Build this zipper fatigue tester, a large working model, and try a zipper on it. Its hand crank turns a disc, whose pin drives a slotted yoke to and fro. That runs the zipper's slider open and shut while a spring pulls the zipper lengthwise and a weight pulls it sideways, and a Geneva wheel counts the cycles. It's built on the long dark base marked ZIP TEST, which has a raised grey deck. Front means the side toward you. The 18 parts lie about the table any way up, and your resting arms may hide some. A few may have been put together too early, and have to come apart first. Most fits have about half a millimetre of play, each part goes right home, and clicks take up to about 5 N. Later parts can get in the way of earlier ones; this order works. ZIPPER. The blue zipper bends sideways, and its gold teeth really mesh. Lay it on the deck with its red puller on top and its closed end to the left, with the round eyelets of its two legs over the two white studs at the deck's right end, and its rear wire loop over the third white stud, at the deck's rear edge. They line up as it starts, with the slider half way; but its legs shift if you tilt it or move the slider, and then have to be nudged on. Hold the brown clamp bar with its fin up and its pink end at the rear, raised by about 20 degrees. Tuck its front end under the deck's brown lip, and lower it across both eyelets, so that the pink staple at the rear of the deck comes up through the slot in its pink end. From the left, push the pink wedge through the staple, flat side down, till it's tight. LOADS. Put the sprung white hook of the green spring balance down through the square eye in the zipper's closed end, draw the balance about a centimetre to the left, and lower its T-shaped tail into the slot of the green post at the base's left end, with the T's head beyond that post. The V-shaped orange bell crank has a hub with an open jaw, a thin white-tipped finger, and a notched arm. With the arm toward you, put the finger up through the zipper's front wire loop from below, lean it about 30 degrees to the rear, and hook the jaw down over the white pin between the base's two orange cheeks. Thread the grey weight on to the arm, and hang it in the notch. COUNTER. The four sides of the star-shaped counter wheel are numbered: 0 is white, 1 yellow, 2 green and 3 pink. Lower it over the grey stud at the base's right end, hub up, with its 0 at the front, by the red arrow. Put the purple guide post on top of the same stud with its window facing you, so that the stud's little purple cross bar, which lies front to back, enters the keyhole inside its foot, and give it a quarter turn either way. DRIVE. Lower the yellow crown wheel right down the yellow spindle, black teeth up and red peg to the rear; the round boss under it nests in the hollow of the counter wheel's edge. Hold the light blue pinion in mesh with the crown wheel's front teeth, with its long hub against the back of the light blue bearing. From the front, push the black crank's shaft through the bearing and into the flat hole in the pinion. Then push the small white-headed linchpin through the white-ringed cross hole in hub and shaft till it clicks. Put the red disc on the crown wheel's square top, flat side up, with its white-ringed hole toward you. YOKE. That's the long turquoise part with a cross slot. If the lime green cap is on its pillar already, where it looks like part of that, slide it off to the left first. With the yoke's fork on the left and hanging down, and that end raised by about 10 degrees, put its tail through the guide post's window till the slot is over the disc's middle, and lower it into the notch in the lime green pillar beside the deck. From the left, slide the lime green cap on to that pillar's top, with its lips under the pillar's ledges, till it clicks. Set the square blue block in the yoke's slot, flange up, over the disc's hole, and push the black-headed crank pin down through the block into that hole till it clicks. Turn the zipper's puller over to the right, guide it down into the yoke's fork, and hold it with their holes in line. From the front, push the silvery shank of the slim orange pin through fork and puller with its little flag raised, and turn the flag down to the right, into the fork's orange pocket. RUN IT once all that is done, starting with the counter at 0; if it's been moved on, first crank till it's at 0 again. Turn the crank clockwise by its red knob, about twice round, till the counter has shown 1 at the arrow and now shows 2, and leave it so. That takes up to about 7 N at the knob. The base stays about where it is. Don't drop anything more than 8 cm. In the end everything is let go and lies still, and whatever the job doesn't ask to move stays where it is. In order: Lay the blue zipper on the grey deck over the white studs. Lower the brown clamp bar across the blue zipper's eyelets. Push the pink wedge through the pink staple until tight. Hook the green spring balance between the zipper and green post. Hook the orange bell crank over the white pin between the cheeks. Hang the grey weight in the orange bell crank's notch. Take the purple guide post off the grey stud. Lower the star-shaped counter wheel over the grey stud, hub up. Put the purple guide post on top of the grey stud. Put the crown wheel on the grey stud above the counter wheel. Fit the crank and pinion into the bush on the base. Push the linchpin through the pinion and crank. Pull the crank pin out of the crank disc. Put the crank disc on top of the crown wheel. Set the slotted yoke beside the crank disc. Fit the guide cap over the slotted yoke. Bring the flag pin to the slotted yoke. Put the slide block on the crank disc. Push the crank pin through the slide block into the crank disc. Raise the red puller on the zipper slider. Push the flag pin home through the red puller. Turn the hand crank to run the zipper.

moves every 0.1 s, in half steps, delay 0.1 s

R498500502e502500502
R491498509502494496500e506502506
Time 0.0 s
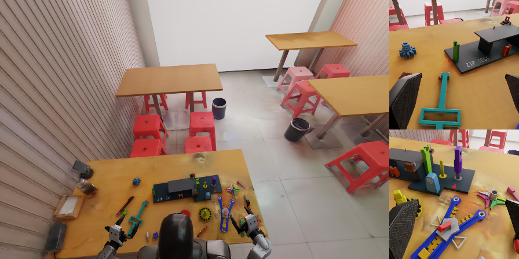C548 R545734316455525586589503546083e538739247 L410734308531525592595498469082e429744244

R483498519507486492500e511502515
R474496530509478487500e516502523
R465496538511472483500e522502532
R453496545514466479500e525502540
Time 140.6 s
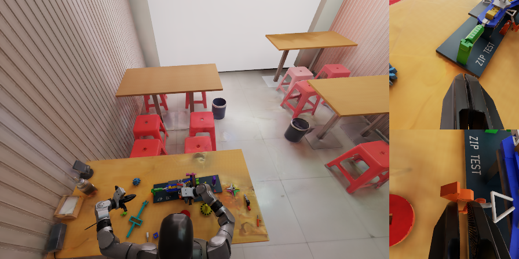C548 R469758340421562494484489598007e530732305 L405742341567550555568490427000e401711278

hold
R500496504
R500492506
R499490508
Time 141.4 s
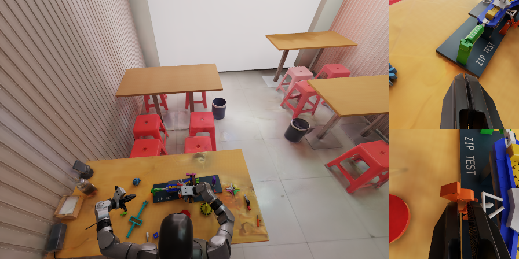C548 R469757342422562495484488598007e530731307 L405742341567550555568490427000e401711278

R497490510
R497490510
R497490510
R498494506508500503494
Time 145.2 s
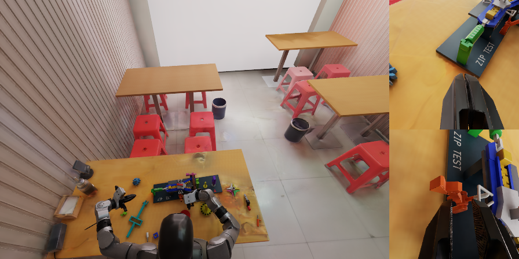C548 R472758343418555516484451586017e537735299 L405742341567550555568490427000e401711278

R531470492
R518480495
R506488498
R500496498
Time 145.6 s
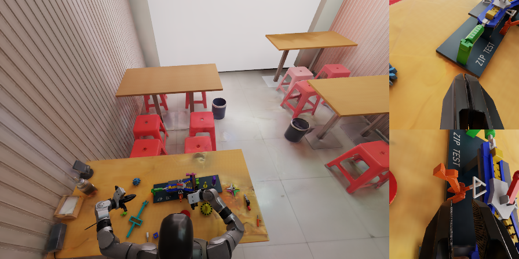C548 R477754342418555516484451586017e540734297 L405742341567550555568490427000e401711278

hold
hold
hold
hold
hold
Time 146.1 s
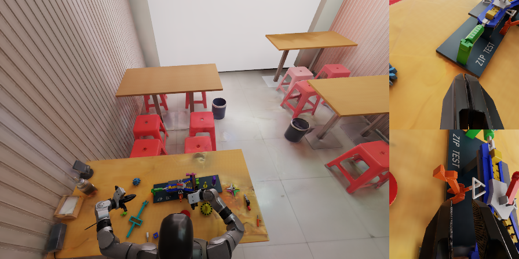C548 R477754342417554516485451586017e541734297 L405742341567550555568490427000e401711278

hold
R517476491494496500523 L523510486502512500540
R535452483488494497523 L548520469502526500540
R569434465468490502512 L586528448506546500533
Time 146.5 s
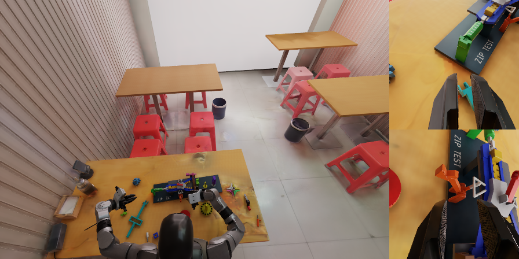C548 R479752341418555514483453587033e542732297 L407744339568551553566490425022e401711277

R590430450451488506500 L609530436510560501513
R608422456443494516500 L622534427510566499500
R613416466442502522500 L624538425510568501500
R611412492452514525500e544438481 L624544421508570501500
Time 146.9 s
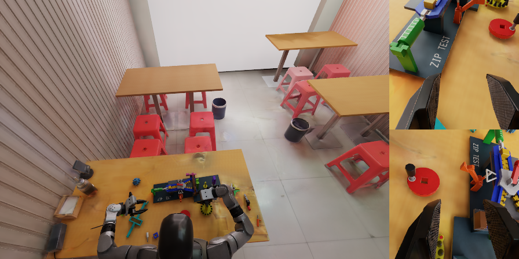C548 R496740333416554494479479596039e550724295 L425751328582549528537492407044e401713273

R605412512462524523500e537434485 L624546417508570501500
R597426547470544520500 L621548415508570503500
R593438573473560516500 L621548415508570503500
R577490596476572498500 L612546420506564502500
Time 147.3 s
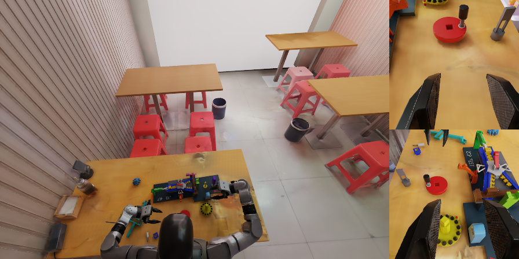C548 R514727337410543499499500600039e556715293 L447758314587549495496497400044e402718274

R562538607475576482500 L602544423504560502500
R547596602479570464500e491492519 L575534439504546502500e520526532
R539622591483564455500e484504523 L556526454504534502500e516518527
R531632566487548457500 L528516470500518502500
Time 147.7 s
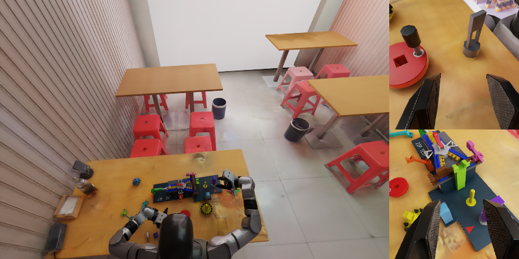C548 R522733354420553529539509591039e554712297 L463765303581550470464501407044e405724279

R524624554493536463500 L518506479498510500500
R519594536498522474500 L507500490
R516568523501514482500 L506498494
R513534513503506490500 L506500496
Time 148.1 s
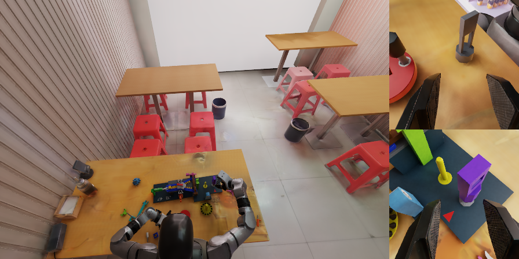C548 R523752362438568539557505582039e551717300 L465766300579551465460500408044e406725281

R512516507500504494500 L506500496
R512504505 L504500496
R508502505 L504498496
R508500505 L504498498
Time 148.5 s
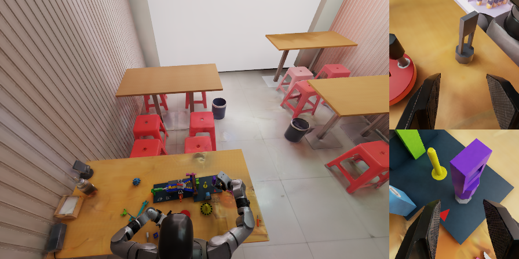C548 R524756362440569540558504581039e550718300 L466766300579551465459500409044e406725281

R508500505
R508500505
R506500502
hold
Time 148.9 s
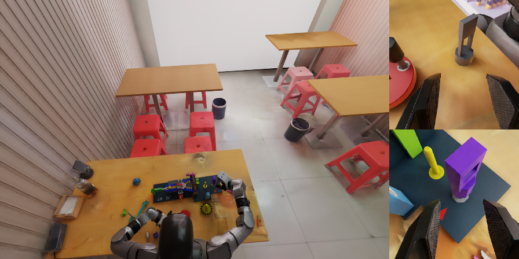C548 R525756363441570541559503581039e550718300 L466766300579551464459500409044e406725281

hold
hold
L504504500500512498500
L510508499498522498500
L514512495498518498492
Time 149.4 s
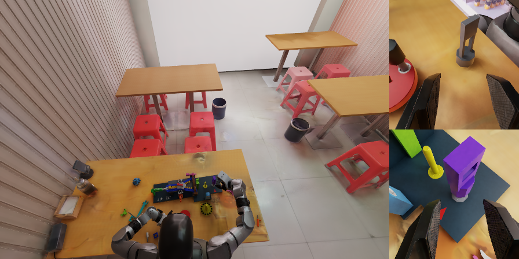C548 R525756363441570541559503581039e550718300 L468766300578550461455501411044e407726282

L513514489498508502492
L519518483498502502495
L530522478
L532522478
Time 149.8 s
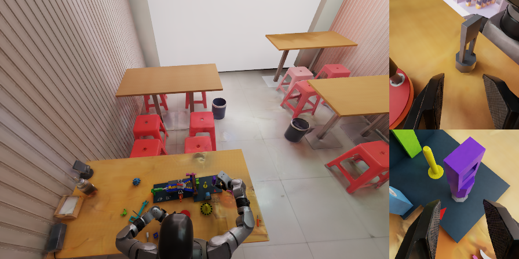C548 R525756363441570541559503581039e550718300 L471769298575549456450500413037e410729284

L528520480
L517512487
L509506491
L502502494
